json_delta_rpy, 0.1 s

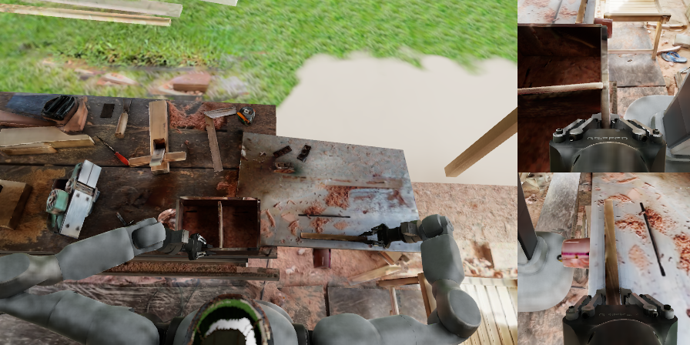R 382 -456 22, 4 67 -74, 100 -1 5, 22. L 286 121 102, 4 -61 -79, -100 -5 -1, 11. Camera 36 -33 1321, 43 0 -90, 5 -100 2

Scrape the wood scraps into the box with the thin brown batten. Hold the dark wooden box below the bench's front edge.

{"right": {"position": {"x": -7.1, "y": 13.7, "z": 2.2}, "grip": 0.00}, "left": {"position": {"x": -14.4, "y": 22.2, "z": 0.5}, "grip": 0.00}}
